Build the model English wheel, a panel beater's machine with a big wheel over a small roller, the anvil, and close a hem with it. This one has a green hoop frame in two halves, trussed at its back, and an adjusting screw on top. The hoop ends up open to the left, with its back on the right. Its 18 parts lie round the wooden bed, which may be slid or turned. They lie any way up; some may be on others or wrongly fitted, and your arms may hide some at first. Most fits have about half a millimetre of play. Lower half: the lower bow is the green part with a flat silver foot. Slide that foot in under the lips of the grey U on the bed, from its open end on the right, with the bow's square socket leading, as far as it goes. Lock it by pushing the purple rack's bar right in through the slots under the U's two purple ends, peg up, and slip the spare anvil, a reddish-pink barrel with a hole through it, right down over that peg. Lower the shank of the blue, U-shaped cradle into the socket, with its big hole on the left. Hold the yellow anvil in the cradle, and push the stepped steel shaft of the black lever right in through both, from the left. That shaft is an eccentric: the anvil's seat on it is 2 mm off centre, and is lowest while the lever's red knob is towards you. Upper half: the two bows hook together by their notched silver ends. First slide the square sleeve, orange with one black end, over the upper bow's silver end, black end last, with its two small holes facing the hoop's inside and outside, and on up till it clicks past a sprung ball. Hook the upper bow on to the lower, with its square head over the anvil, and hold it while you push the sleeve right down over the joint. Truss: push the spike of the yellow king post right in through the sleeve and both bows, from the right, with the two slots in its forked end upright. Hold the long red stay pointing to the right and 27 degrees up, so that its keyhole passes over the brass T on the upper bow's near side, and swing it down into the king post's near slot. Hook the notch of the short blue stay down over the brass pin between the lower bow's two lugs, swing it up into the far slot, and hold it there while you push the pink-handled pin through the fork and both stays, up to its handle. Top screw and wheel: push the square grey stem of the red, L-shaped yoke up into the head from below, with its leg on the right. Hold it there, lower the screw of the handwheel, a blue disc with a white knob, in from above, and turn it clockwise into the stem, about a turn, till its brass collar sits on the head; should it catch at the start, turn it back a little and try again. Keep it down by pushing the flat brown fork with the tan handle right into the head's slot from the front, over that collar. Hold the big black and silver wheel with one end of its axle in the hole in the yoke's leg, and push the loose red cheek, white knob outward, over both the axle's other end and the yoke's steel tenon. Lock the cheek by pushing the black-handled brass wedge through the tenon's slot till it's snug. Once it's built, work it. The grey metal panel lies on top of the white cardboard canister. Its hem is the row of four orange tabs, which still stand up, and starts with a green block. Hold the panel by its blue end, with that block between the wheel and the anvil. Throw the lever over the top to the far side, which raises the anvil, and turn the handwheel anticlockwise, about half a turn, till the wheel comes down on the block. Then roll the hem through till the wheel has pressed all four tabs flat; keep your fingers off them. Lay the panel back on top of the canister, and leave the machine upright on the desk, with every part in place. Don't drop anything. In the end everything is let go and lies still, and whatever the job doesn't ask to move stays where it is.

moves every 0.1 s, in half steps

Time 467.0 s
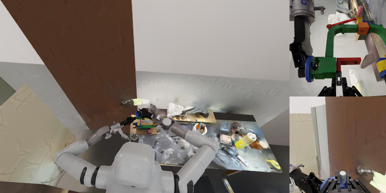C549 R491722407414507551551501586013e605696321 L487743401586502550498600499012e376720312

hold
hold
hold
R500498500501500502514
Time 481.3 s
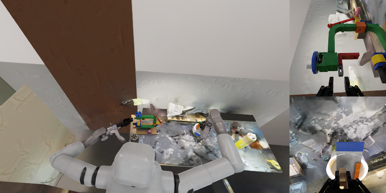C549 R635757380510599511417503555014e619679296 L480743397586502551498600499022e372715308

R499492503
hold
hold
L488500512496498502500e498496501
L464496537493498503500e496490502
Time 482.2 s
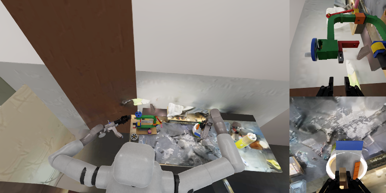C549 R635756380510599511416503555014e619679296 L474742403585506552496600495022e371714308

L497498503
L497496503
L498496501
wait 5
R489494500
R478490499502498499490
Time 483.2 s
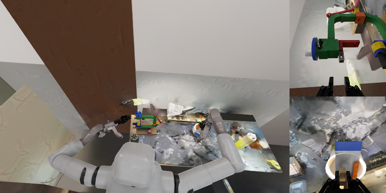C549 R634756380510599511416503555014e619679296 L474742403585506552496600495022e371714308

R474486500504496500490
R473488498503496501490
R474488500502496499490
R485492500
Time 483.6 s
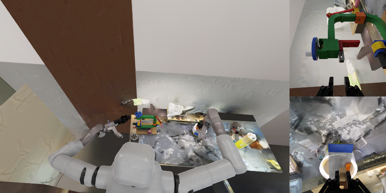C549 R628753380510599513415502552014e619678294 L474742403585506552496600495022e371714308

R485494500503498501490
R478494499
R471492499503496501490
R471492499
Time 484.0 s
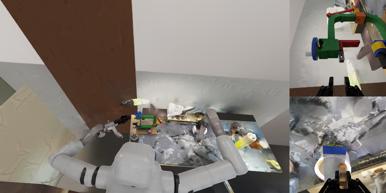C549 R624752380510599514414501550014e620678292 L474742403585506552496600495022e371714308

R474492500502498499490
R472492501502496499490
R473492498
R480494500503498501490
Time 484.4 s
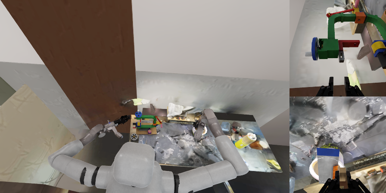C549 R618751379510598515413501548014e620677292 L474742403585506552496600495022e371714308

R480496500
R476494499503498501490
R471492499
R472492501502496499490
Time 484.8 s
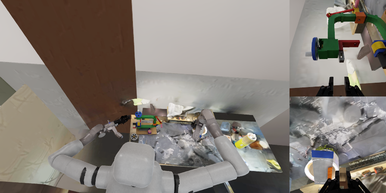C549 R613750379509598516412500547014e620677291 L474742403585506552496600495022e371714308

R472494501
R470494500503496501490
R470492500
R479494502
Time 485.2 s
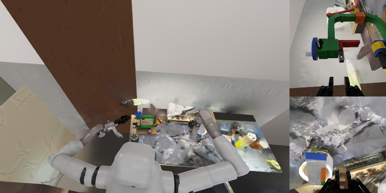C549 R608749379508598517411500545014e620677291 L474742403585506552496600495022e371714308

R481494502502498499490
R474494500
R470492500503496501490
R470492502
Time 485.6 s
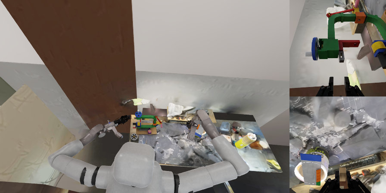C549 R603748379508598518410499544014e620676291 L474742403585506552496600495022e371714308

R470494502503496501490e497486503
R470494500
R473492498
R480494500
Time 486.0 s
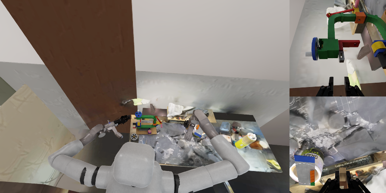C549 R597747378507598519409499542014e619674292 L474742403585506552496600495022e371714308

R480496500500496500490
R476496499
R470494502503496501490
R470494502
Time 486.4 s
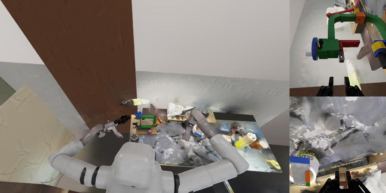C549 R592746378507598520408498540014e618673293 L474742403585506552496600495022e371714308

R470494500
R470494500501496502490
R470494502
R478494500
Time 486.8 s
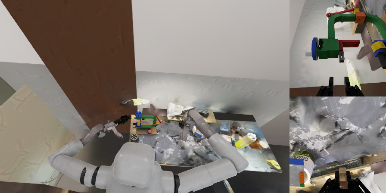C549 R586746378506598520408497538014e618672294 L474742403585506552496600495022e371714308

R478496500
R474494500502498499490
R470494500502496499490
R470494500501496502490
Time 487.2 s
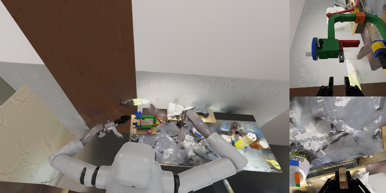C549 R581745378505598521407497537014e617670295 L474742403585506552496600495022e371714308

R470494500
R470494500502496499490
R470496500
R478496500e492482506
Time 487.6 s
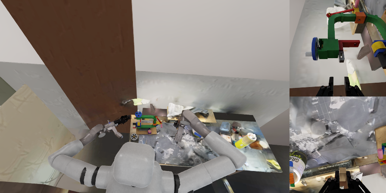C549 R575744377505598521406497535014e616669297 L474742403585506552496600495022e371714308

R478496500501498502490e492482506
R476494499
R471494499501496502490
R471496499
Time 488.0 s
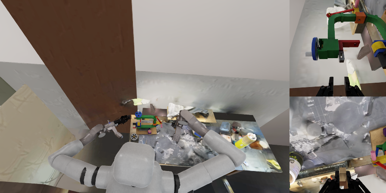C549 R570743377504598521406496533014e614666299 L474742403585506552496600495022e371714308

R470496500
R470496500500496500490
R470496500
R478496500
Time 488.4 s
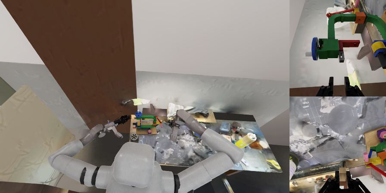C549 R565742377503598521405496532014e612664301 L474742403585506552496600495022e371714308

R478498499501498502490
R473498498501496502490
R469496498e485480511
R467496499e483478512
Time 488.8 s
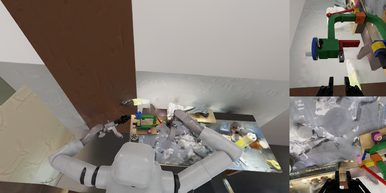C549 R559742376502598522405495530014e610662303 L474742403585506552496600495022e371714308

R472494501502496499490
R471496499
R470494500
R476496499
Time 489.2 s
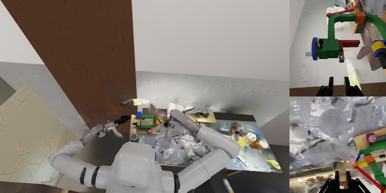C549 R554741376502597522404495528014e607659306 L474742403585506552496600495022e371714308

R478498499500496500490
R473498498
R469496498501496502490
R469496498
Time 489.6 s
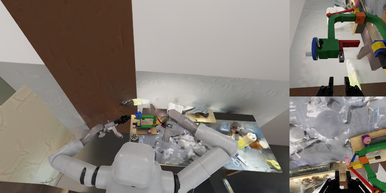C549 R549740376501597522404495526014e605657308 L474742403585506552496600495022e371714308

R469496498e479478511
R468496501500496500490e476476510
R472494501
R481496502
